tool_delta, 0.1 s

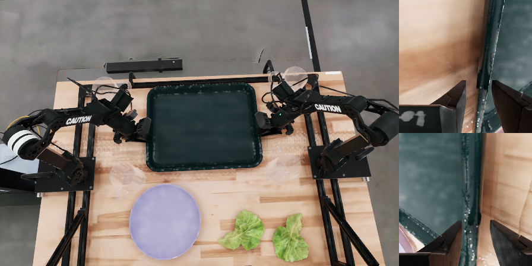R 228 976 303, -58 76 -30, 79 61 2, 24. L -223 978 282, 59 76 -25, 80 -60 6, 23. Camera 1003, -1 95 30, 100 1 0

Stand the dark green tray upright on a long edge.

R500500504500500500476 L501500504500501500477
